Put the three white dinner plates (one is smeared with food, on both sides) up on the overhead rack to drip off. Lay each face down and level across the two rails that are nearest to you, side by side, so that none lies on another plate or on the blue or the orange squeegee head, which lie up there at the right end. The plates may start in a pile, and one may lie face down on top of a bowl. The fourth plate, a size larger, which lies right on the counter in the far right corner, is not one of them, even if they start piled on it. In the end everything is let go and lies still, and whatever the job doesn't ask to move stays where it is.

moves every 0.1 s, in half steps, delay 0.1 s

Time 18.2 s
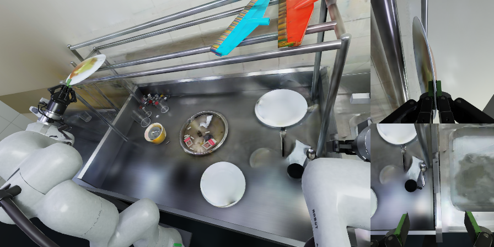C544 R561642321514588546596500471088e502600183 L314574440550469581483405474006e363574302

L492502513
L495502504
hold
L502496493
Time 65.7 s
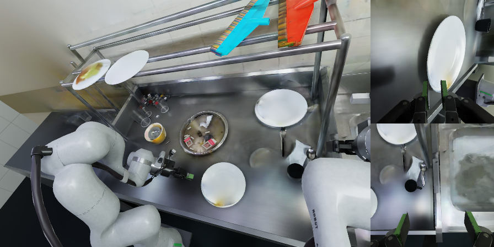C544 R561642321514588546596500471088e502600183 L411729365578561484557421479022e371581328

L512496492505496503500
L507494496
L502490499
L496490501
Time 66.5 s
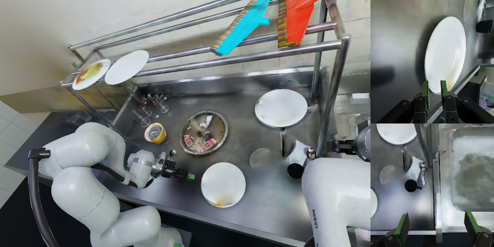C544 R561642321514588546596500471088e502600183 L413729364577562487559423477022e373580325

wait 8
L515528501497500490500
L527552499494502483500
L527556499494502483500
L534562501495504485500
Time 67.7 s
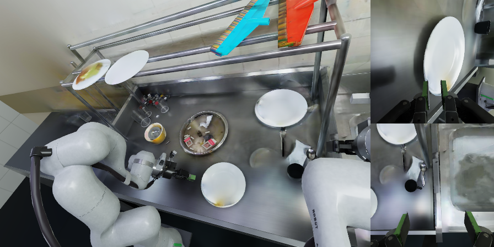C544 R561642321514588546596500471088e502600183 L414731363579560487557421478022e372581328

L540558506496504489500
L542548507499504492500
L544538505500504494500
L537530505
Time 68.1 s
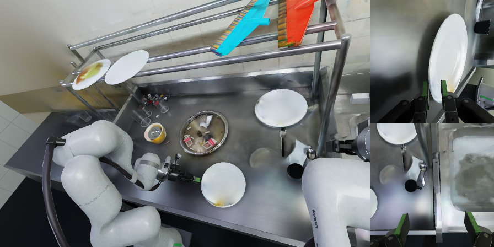C544 R561642321514588546596500471088e502600183 L419738363582555485552417480022e372587337

L530526503
L520522504
L518522505
L518522505
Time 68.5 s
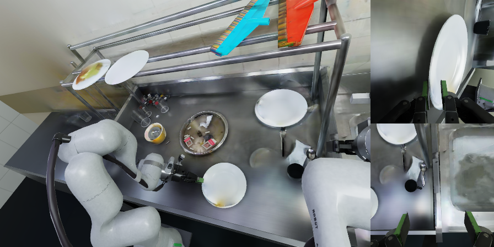C544 R561642321514588546596500471088e502600183 L423740362583554485551416480022e372590341

L518522505
L520522502
L520522502
L515520501
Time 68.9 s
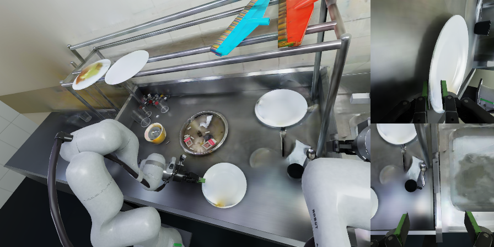C544 R561642321514588546596500471088e502600183 L425741362583554485551416480022e373590342

L511518503
L508516504
L506514506
L506514506
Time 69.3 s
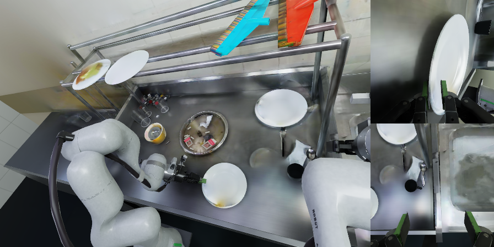C544 R561642321514588546596500471088e502600183 L426742362583554485551416480022e373591343

L506512504
L503510503
L501506502
L498500501
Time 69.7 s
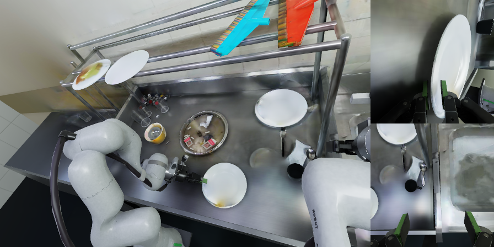C544 R561642321514588546596500471088e502600183 L427743362582555484551417479022e373592344

hold
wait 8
L496500501500498500478
L496500501500498500478
L498498501500498500479
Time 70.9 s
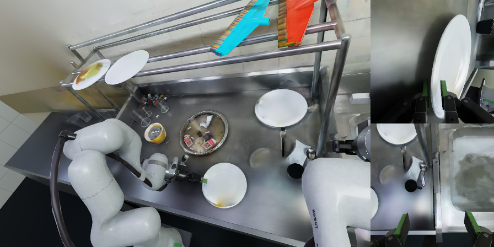C544 R561642321514588546596500471088e502600183 L426743362582555485551417479016e373592344

L500496500499500498489
L500484500499500498489
L500470500499500498489
L500452500
L500434500
L499408498499500496490
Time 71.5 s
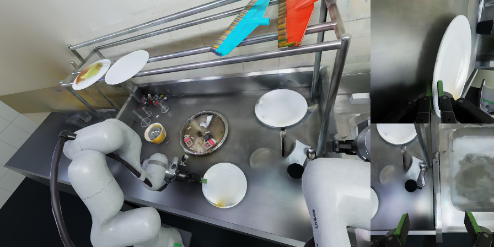C544 R561642321514588546596500471088e502600183 L426743363582555485551417479011e373592344

L496388495
L495366491497502497491
L491352486497502497492
L490380482497502499494
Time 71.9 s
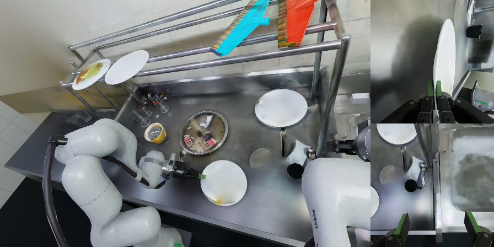C544 R561642321514588546596500471088e502600183 L428734365584552486549415479006e374587337

L494408475496504499494
L498438469495504497494
L500456468492506496494
L501464472492506496494
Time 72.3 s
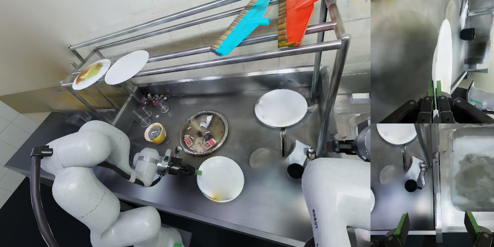C544 R561642321514588546596500471088e502600183 L426724366584554488550416478006e375580325

L503464476494506496494
L501466485495504497494
L499470492
L499478496
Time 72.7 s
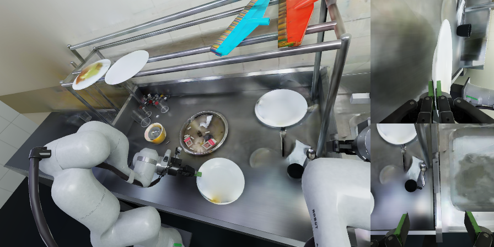C544 R561642321514588546596500471088e502600183 L426721363584551484548415480006e375579323

L499488498
hold
hold
L501506502
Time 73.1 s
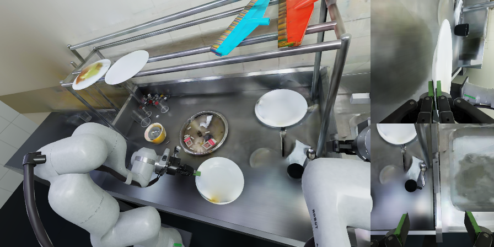C544 R561642321514588546596500471088e502600183 L426718362584552484549415480006e375577320

L501508504
L501506504
L501506504
L501506504
L501506504
L501506504
L501506504
L510482511490496509494
L518458517480490521494
L528442522473486532494
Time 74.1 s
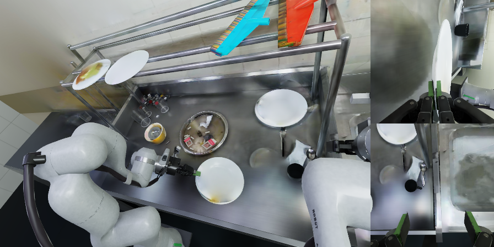C544 R561642321514588546596500471088e502600183 L426718362584552484550415483006e376577318

L535428522471484541494
L536422520474480544494
L534422514475478546494
L529424512477476545494
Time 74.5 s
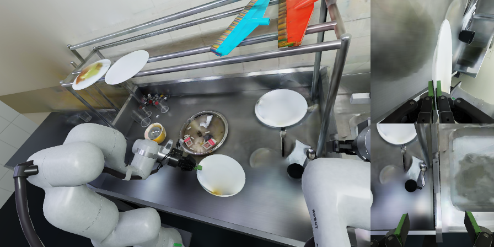C544 R561642321514588546596500471088e502600183 L431710366576562480564423503006e379574309

L525426513478474543494
L526426517480472542494
L527426518480470542494
L527422518482468542494
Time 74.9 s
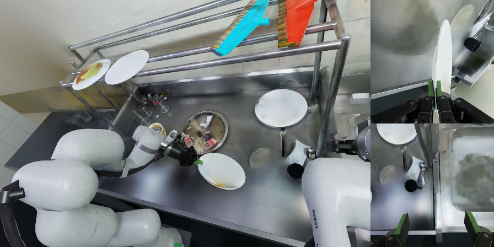C544 R561642321514588546596500471088e502600183 L434702367565572477576438521006e382572297

L529418518483466539494
L530412515485466537494
L531406511484464535494
L530400509484464535494
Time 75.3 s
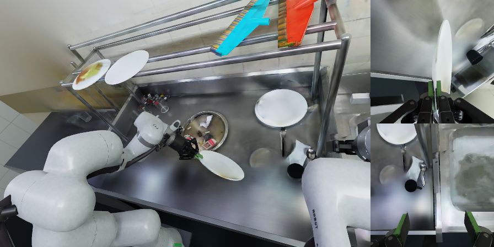C544 R561642321514588546596500471088e502600183 L438692370551583477582462543006e384572287

L530396509485462532494
L528390508487460532494
L526388508487460532494
L521382506488458529494
